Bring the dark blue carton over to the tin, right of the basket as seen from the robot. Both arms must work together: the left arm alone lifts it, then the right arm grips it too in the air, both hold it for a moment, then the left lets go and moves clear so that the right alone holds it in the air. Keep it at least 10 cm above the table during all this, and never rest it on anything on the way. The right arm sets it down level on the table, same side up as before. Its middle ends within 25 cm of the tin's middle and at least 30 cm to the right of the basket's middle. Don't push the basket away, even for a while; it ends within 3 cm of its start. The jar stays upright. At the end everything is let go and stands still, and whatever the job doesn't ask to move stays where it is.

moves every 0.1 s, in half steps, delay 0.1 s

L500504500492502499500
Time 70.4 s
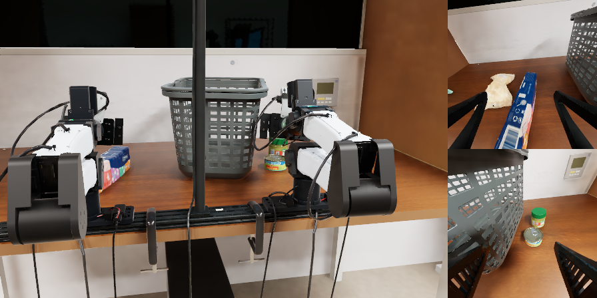C516 R537557506482530594598510515097 L414553487480519596598508519097

L500508500480504498500
L499512498466508497500
L499500498462512498500
L500492503462518498500
L504494505460522499500
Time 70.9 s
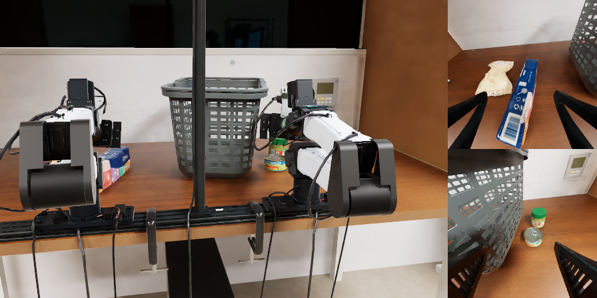C516 R537557506482530594598510515097 L413559486482541589598508516097

L502496506460524499500
L501496507463524500500
L496498508463524500500
L494498508463524500500
L492498509466524500500
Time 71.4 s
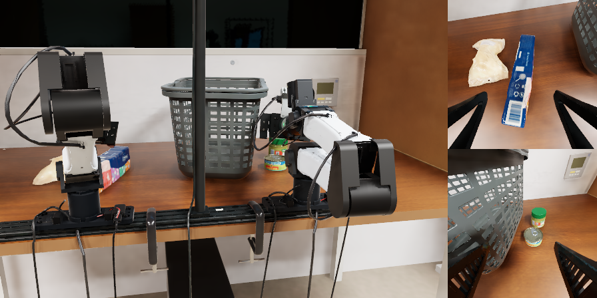C516 R537557506482530594598510515097 L412564484494570571600505503097

L491494511472522500500
L489492512478518502500
L488492510481516503500
L486494509482514500500
L484494508480512501500
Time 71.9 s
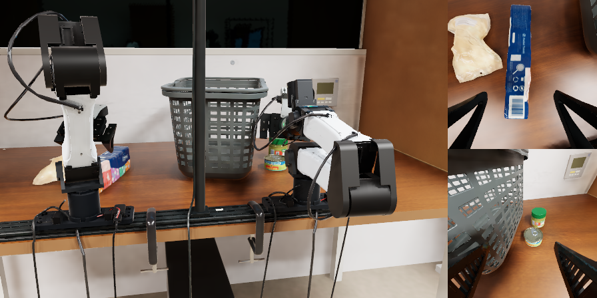C516 R537557506482530594598510515097 L411567484503586551600501492097

L483492511486512502500
L486488512495508504500
L489486509501506504500
L490486506
L491484508
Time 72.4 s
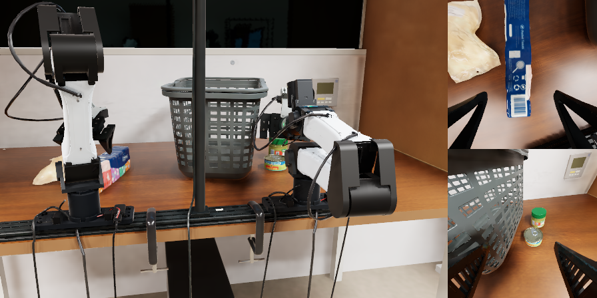C516 R537557506482530594598510515097 L410569484507590542599499487097

L491486508
L492488506
L494496502
L498498501
hold
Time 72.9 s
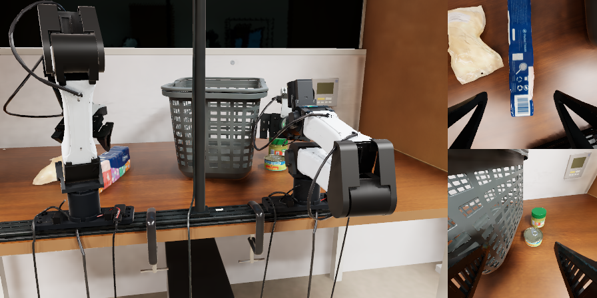C516 R537557506482530594598510515097 L409567485506590543599500486097

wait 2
L503528510500496500500
L505552519
L507568515496494498500
L516578497491494495500
L515568496492494496500
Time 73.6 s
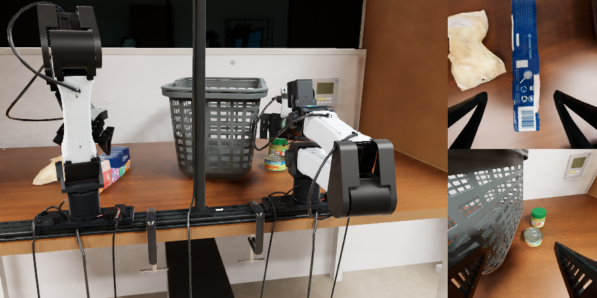C516 R537557506482530594598510515097 L408571490504589546599502487097

L513562494492496496500
L515554493492498496500
L514548491493498495500
L514542491495498497500
L515540490495498497500
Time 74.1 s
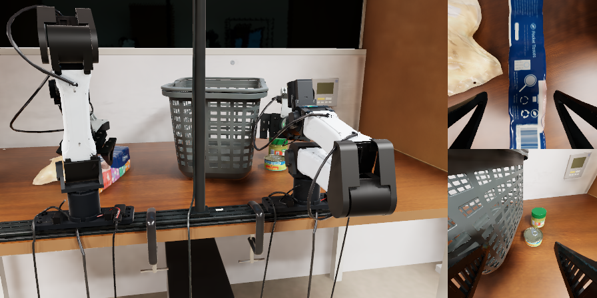C516 R537557506482530594598510515097 L408579492504589545599502488097

L515540490495498497500
L515540490495498497500
L514538488493498498500
L514532486493498498500
L514526486495498497500
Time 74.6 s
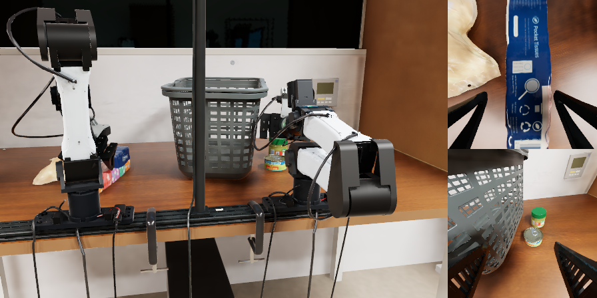C516 R537557506482530594598510515097 L408583493503589545599502488097

L514522486495498497500
L514522486495498497500
L514520486495500497500
L514520486495500497500
L511516488496500498460
L506510492499498498460
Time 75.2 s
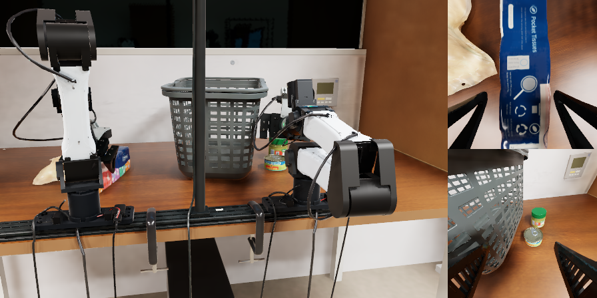C516 R537557506482530594598510515097 L409585491504590544599501488087

L502504496499498498460
L500502497500498500460
L502502499500500500460
L500502497500500500460
L500502497499500498460
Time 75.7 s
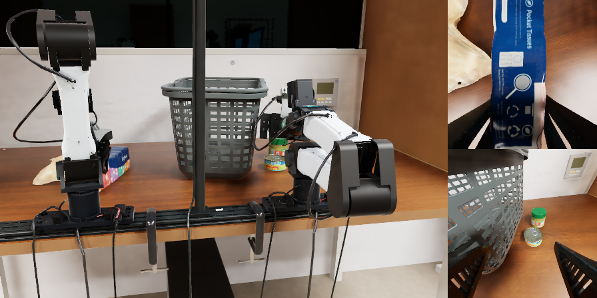C516 R537557506482530594598510515097 L409585491504590543599501489050

L500500497499500498460
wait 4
R510492499499498496500 L500472500
R520484499498496491500 L500444500
R525474495497490487500 L496414511504506502490
R518454493500482482500 L486390530512508505490
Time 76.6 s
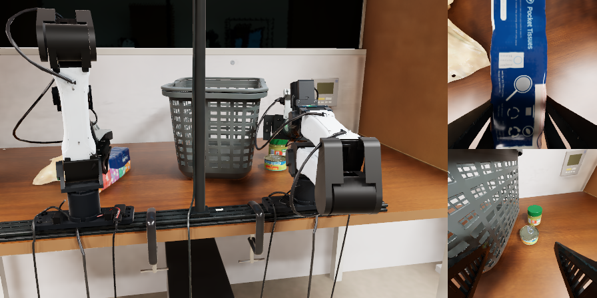C516 R541559506486534593599508511097 L411584487507593537599497489049

R509434495506476479500 L480374545519510507490
R495440497509474482500 L481396542522508508490
R497440497507472481500 L482400538522512508490
R506436495506472479500 L486396530516514507490
R514426498505472475500 L484380534518518509490
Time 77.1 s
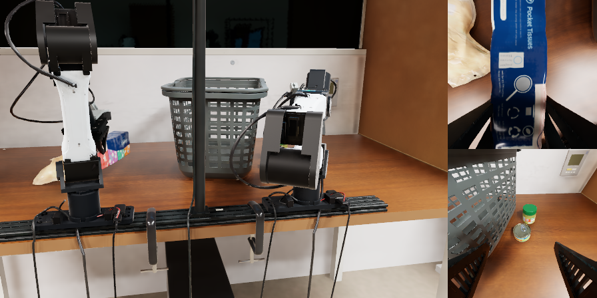C516 R547555505485540590599501516097 L410569488508593536599497485049

R501432502509472477500 L482398538521514509490
R504420502511466470500 L484384537520520512490
R514410501509464464500 L489366530516526513490
R519390507510458455500 L489338540521534519490
R510382512513450450500 L492332546525540521490
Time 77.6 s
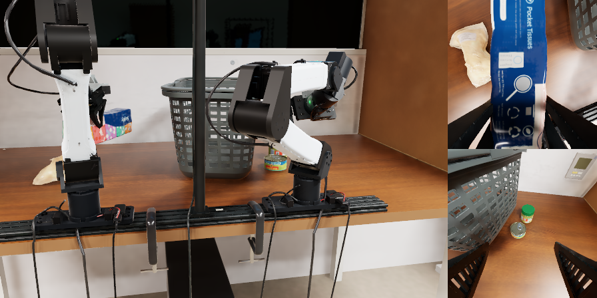C516 R552546504479548585596492528097 L409549490508593536597501475049

R497380515516448447500 L504342546525546524490
R490382516519448448500 L514350545525550526490
R474388516517448452500 L529364544525554526490
R462392516515448456500 L533374540526554528490
R449398517513450460500 L542392538527552527490
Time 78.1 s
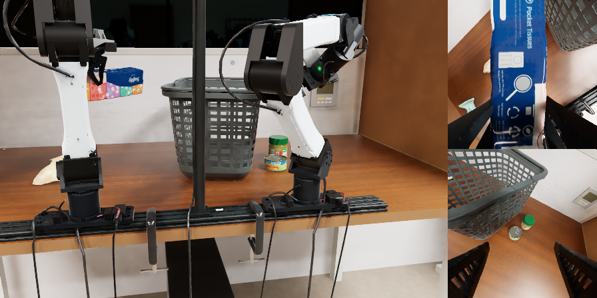C516 R550527505466554577578471555097 L411521496508590543586515452049

R443404516512452461500 L548404535527552527490
R439416514509458467500 L554422530525548524490
R441426513507462471500 L556436529524544522490
R452442509506472476500 L546450521520536517490
R451446510507474481500 L549456521520534515490
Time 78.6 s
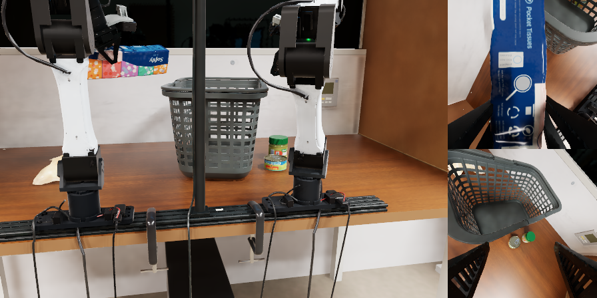C516 R537511508452560565548456576097 L422508502512586550565532431049

R444448508506474482500 L555458522522534513490
R444448505506474485500 L556460523522534513490
R441448505506476485500 L560464528523534512490
R435450507506474485500 L566468529523534509490
R438454507504476486500 L564472527522534508490
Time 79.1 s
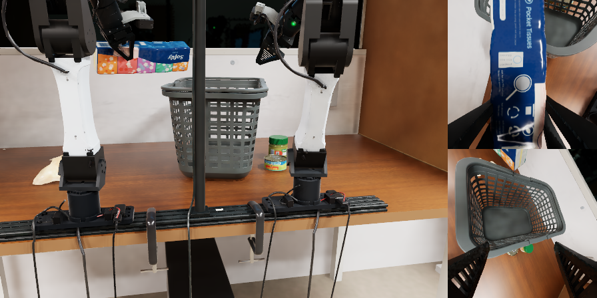C516 R523503510445565553525452584097 L434505505518583553547540421049

R439456504505478488500 L570480525519534507490
R439460504505478488500 L573488525518534506490
R440462503505478491500 L570494525514534504490
R464470504505488493500 L545498517508524504490
R470474502505490493500 L541498515507522502490
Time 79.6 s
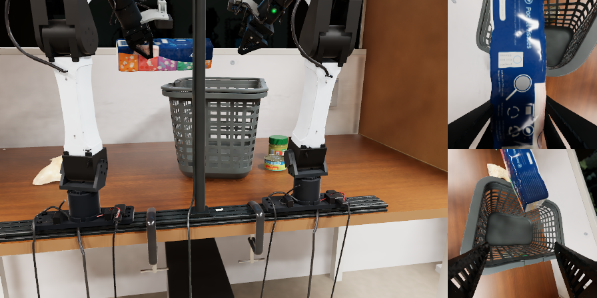C516 R509497510441569542503450587097 L447504509527579555529548417049

R472474498506488495500 L544494515510522499490
R469474500506488495500 L546492514510522499490
R474480501505490496500 L542496512507520499490
R477480501506490498500 L536494512507518499490
R482480500506492498500 L533492511509516498490
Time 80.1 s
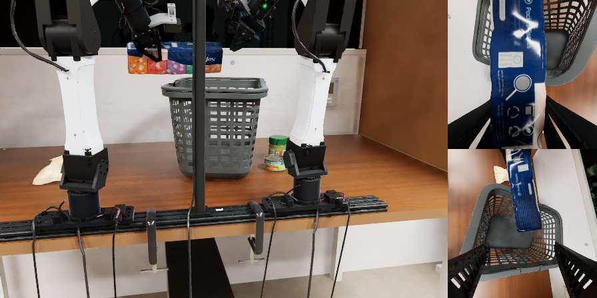C516 R503495510440571537495451587097 L453506511531580552520548415049

R483480499506492498500 L532490510509514498490
R483482499506492498500 L530490508507514496490
R484482500506492498500 L530492508507514496490
R487484500506492498500 L526492509507514496490
R492486499507494499500 L522490508506512498490
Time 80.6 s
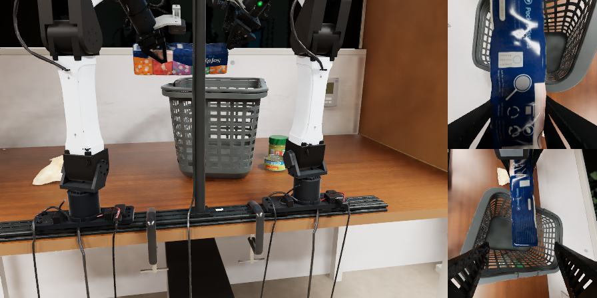C516 R500494510440572534490451586097 L457507512533579552516549414049

R496486498507496499500 L518488506506510498490
R499486498506498500500 L515486506507508496490
R499486498 L515482503507508496490
R499486498 L514482504507508496490
R499490498 L513482503507506496490
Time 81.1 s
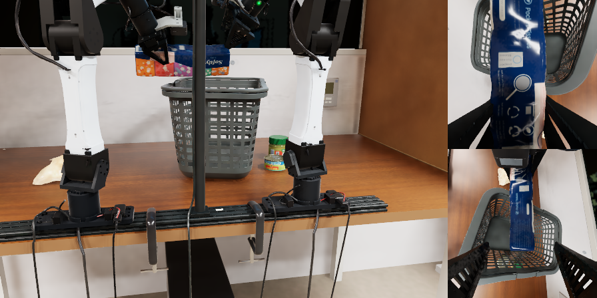C516 R499493510439572534488450586097 L458508512535579550514549414049

R499494498 L508484504506504498490
L504486502
L501488502
L501494502
hold
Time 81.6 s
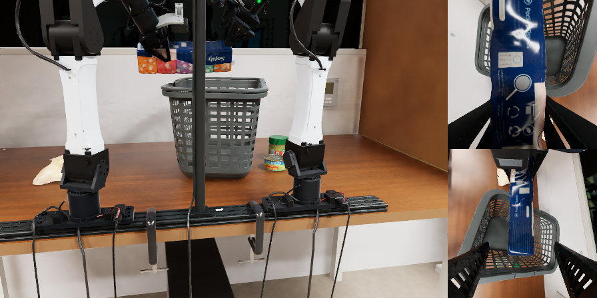C516 R499492510439571535488448585097 L459506513537577552512551415049

hold
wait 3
R487524513
R480544522
R476560525496502498500
R491544511495504497500
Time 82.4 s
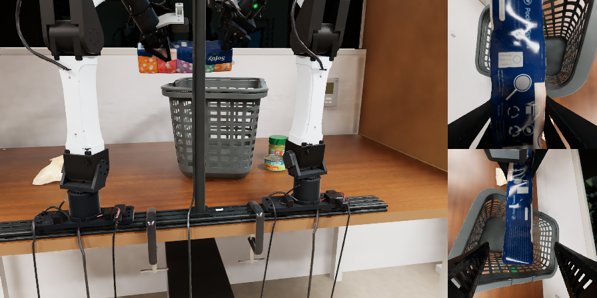C516 R496496514439571535487447584097 L459506513537577552512551415049

R494530505
R494524508
R492528506
R494526505
R495522504
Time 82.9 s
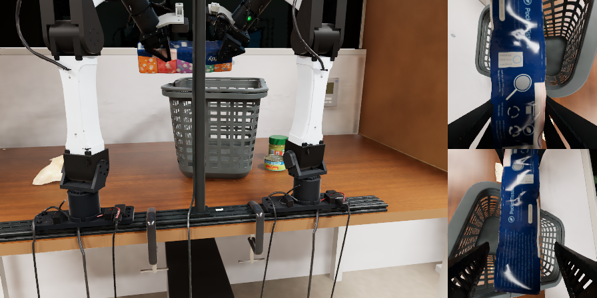C516 R493503517440572534486449585097 L459506513537577552512551415049

R497518503
R497516500
R497516500
R497516500
R500512497
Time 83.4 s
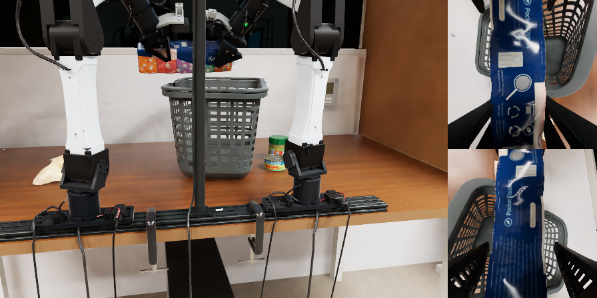C516 R491506519440572534486449585097 L459506513537577552512551415049

R503506495
R503502495
R503502495
R503502495
R505502493
R503500495
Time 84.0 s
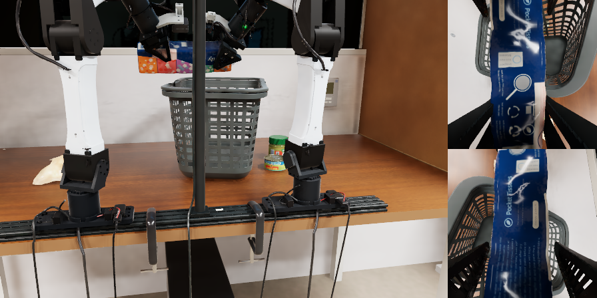C516 R491508519440573534487449585097 L459506513537577552512551415049

R503498497500502503460
R500500500498500501460
R500502500500500500460
R500502500500500500460
R501502502500500500460
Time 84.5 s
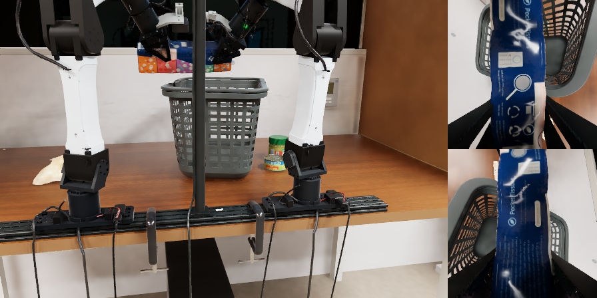C516 R491507518440572535488449585048 L459506513537577552512551415049

R501502502500500500460
R500500500500500500460
R500500500500500500460
hold
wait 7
L499500498502500499540
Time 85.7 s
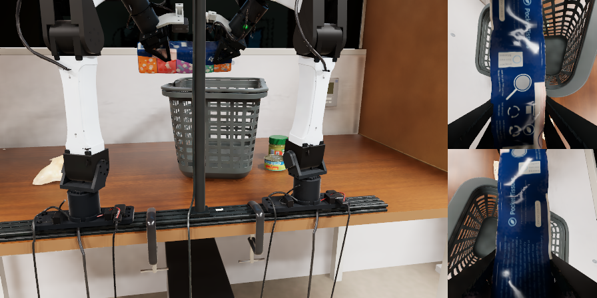C516 R491508518440572535488449585046 L459506513537577552512551415049

L499500498500500500540
L499500498500500500539
L499500498500500500510
L499500498500500500505
hold
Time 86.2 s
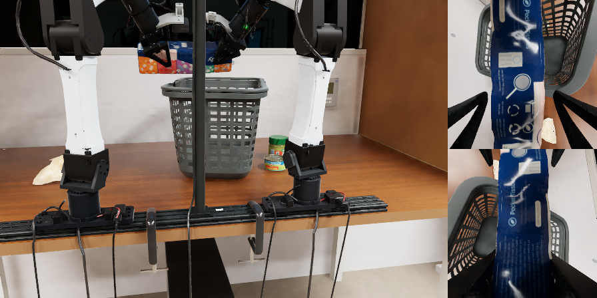C516 R492508518440572535488449585046 L459506513537577552512551415096

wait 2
L501484489504500499500
L502466477506500498500
L505444459512500495500
L508428447515500493500
L503434453513498494500
L501436452513496494500
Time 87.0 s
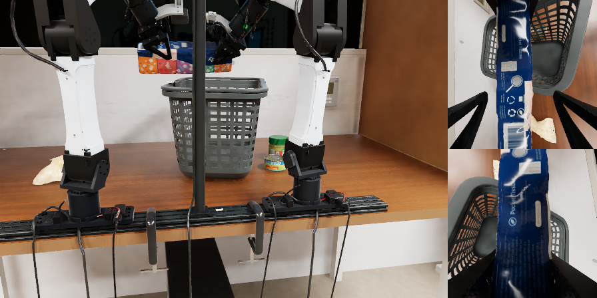C516 R492508518440572535488449585046 L461499507540574554511555417096

L502442449512496495500
L501456457507496496500
R525498502498506501490 L498454457510494497500
R551496504498514504490 L498454457510494497500
R576496504497520505490 L496468470506494498500
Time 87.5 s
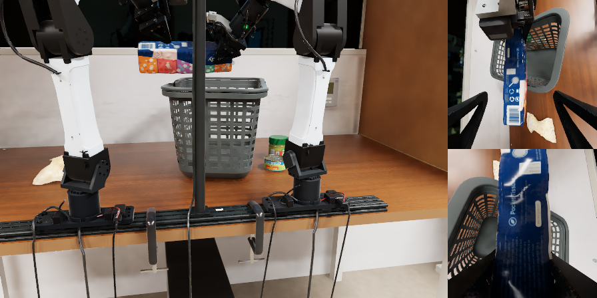C516 R493508519440572536490449585046 L462489496543568559511560421096

R588496499498524507490 L493478488504492499500
R588494499498522507490 L493492501502492499500
R561498496498514504490 L495500504498494501500
R560500497497512505490 L495500504
R566504497495514507490 L494500505
